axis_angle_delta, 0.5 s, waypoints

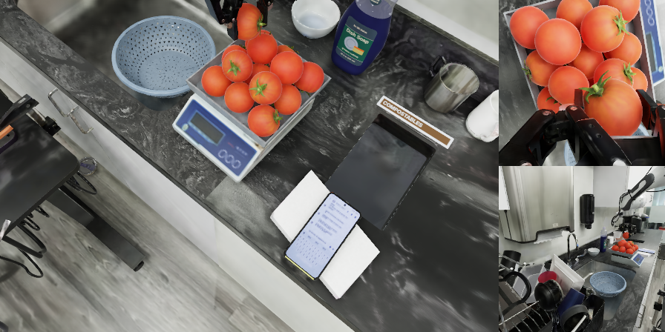R 502 -450 232, -2 -12 -99, -96 29 -1, 54. Camera 135 -717 672, 35 22 -91, 63 -78 6

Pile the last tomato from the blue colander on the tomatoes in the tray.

position: 0.5 -4.3 -2.7; rotation: 0.87 -0.49 -0.08 2.2; gripper: 1.4
